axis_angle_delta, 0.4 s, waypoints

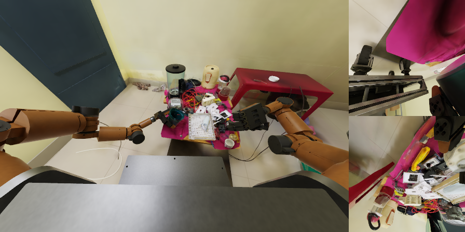R 527 -426 118, 48 14 -86, -9 -97 -21, 39, tips -92 -74 148, -111 -132 146, -71 -130 144, -38 -90 42, -19 -109 34. L 561 -7 84, -65 -65 -40, 76 -50 -42, 44, tips -97 53 164, -120 139 136, -77 139 145, -37 90 41, -18 108 33. Base. Camera 97 -2 685, 67 1 -74, 2 -100 0

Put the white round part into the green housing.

right position: 0.0 0.0 0.5; rotation: 0.08 0.04 -1.00 1.1; gripper: 3.8; thumb: 0.0 0.0 0.0; index: 0.0 0.0 0.0; middle: 0.0 0.0 0.0; ring: 0.0 0.0 0.0; little: 0.0 0.0 0.1
left position: 0.0 0.0 0.0; rotation: 0.13 -0.85 -0.51 0.1; gripper: 3.8; thumb: -0.1 0.0 0.0; index: 0.0 0.0 0.0; middle: 0.0 0.1 0.0; ring: 0.0 0.0 0.0; little: 0.0 0.0 0.0
base: 0.0 0.0 0.0
